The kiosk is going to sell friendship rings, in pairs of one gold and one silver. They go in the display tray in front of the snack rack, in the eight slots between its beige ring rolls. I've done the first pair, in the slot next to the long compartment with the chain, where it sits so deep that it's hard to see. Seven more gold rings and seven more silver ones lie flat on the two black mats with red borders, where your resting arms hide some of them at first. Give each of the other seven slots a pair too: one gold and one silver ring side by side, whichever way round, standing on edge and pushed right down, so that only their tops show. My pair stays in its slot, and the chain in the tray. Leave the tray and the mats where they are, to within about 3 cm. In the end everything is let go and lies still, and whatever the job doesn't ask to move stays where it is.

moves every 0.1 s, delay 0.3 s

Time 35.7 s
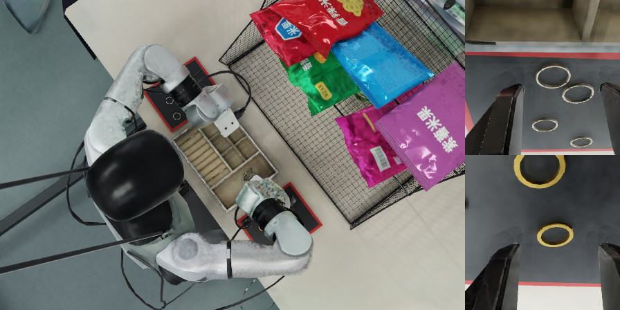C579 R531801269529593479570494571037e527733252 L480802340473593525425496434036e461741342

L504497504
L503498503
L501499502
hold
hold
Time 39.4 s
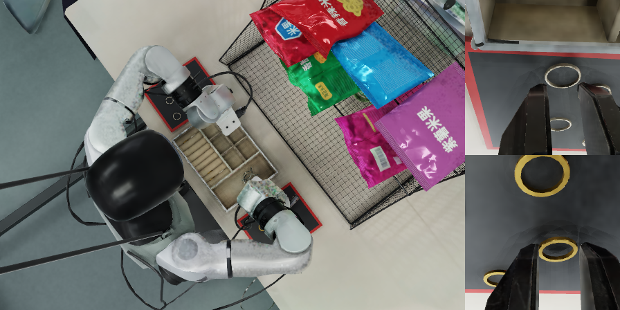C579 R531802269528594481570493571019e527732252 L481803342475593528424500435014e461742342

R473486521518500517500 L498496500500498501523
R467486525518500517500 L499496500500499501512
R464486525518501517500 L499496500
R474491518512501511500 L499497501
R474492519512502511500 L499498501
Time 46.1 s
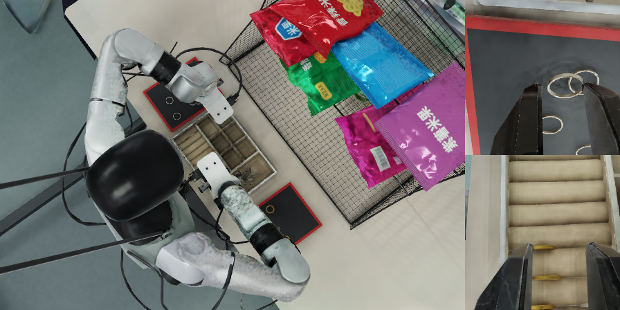C579 R487796300462572558582498557027e526742240 L480799342493600505426498433018e447733347

R536500476480502486500 L503488472480503482500
R538502476480503486500 L504489471481503482500
R540504476481503485500 L504491471481503482500
R541506476480503485500 L503492471480503482500
R539508478481503485500 L503494473480502482500
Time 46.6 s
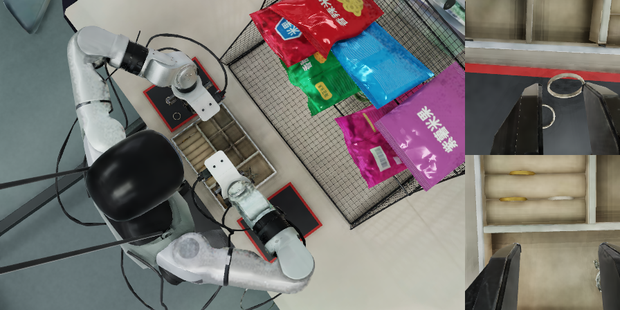C579 R498794291480592533581497558037e527731245 L478795333516596477424497435018e432732347

R537508481483503485500 L503496477482501483500
R527505487488502488500 L503497484487500488500
R523505490490502489500 L503498488488500489500
R522505492490502489500 L502500490488500490500
R521505493490502490500 L501501491488500490500
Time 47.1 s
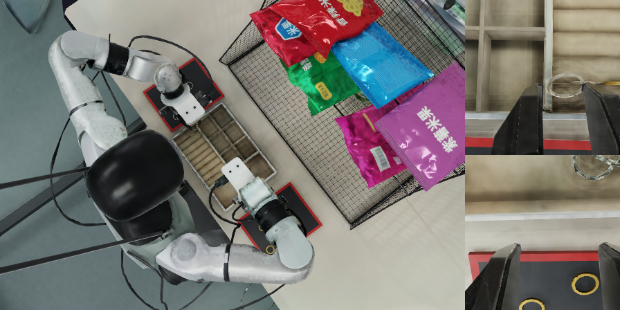C579 R512796280500600505581497559037e527728249 L477795322535581452421498439018e423733345

R517502496493502492500 L503499494492500492500
R515502497494502492500 L502500496492500493500
R514503498493502491500 L502501496492500493500
R513503498492503491500 L501502496491499493500
R512504496492503491500e494496520 L501501496492499493500
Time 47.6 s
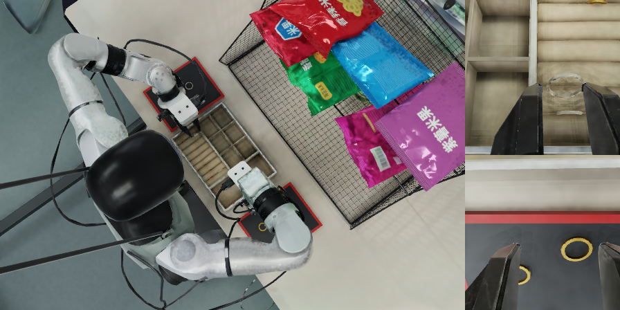C579 R518799277511599490580497560037e527729256 L478795319544567441420498439018e422736345

R510502497495503494500e495491515 L501500498494499495500
R509503497494503494500 L501500498494500494500
R509505497493503493500 L501500498492499493500
R508502499495502494500 L501500498493499495500
R508500498498503496500e497497506 L502498501496498497500
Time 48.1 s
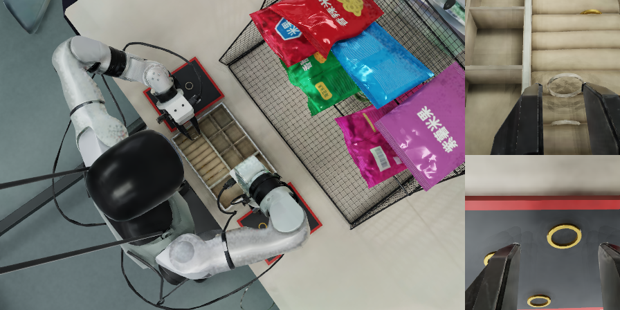C579 R521800275521596479580496560037e525729263 L478797317549557434420499440018e423740345

R506499500500503497500e498495502 L502497501
R505499502501502498500 L502497500
R504499502 L501498500
R505499502 L501498500
R505499502
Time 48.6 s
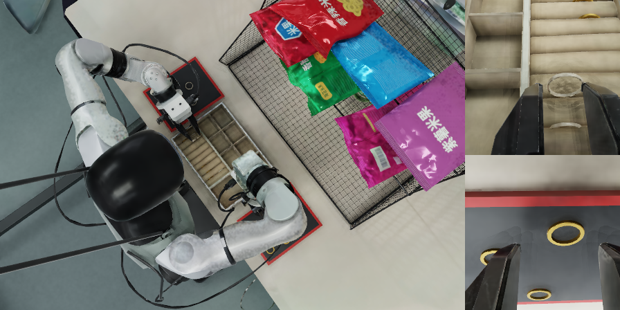C579 R522801275525593473580496560037e523729267 L477798317551552431419501441018e424742345

R504499502
R502499501
hold
hold
hold
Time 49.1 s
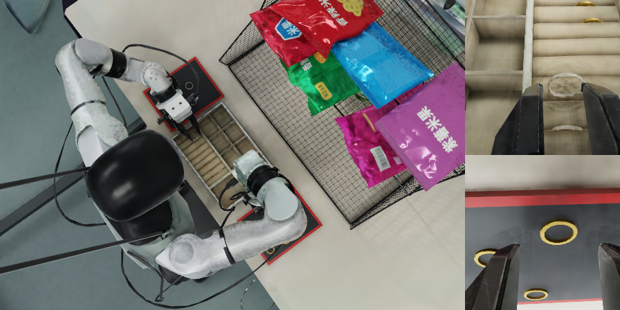C579 R522801275526593474580495559037e523729267 L478797317552550431420500440017e424743345

hold
hold
R500504499 L500500500507505500500
R499508499 L500500499514510500500
R499510499 L500501499519515500500
R499509499 L501502500520515499500
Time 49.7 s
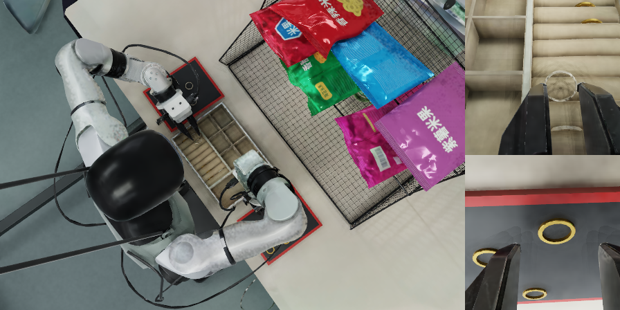C579 R523801275526593474580494559037e523729267 L478797317552550431420500440014e424742345

R499506500e497499506 L501502500520515499514
R500504500e497497506 L500502501521515499513
R499503500 L501502501521515499507
R498503498 L501502501521515499500
R498503498 L502502501521515499500
